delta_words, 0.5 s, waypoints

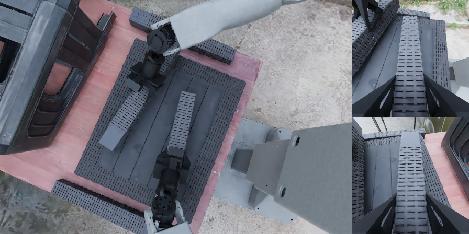R -122 810 170, -38 69 -61, -85 1 53, 57. L -6 804 -24, 15 71 69, 98 1 -22, 56. Camera 967, -1 99 11, 100 1 0

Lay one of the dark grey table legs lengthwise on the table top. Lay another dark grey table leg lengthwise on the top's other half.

R left 28 down 7 near 53 ccw 8 close 17 L right 44 down 6 away 47 cw 8 close 16
